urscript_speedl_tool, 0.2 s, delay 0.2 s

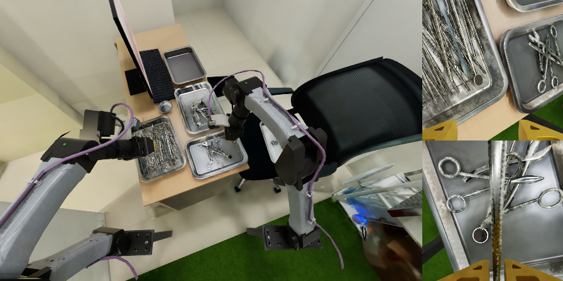R 68 608 319, -25 95 -20, -4 20 98, 5. L -222 548 244, 40 83 39, 89 -45 3, 36. Camera 736, 0 89 45, 100 0 0

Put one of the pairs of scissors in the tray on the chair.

speedl(in_tool([-0.015, 0.005, 0.000, 0.00, 0.00, 0.03]), a=5) # right
rq_move(252) # right
speedl(in_tool([0.000, 0.000, 0.000, 0.00, 0.00, 0.00]), a=5) # left
rq_move(157) # left
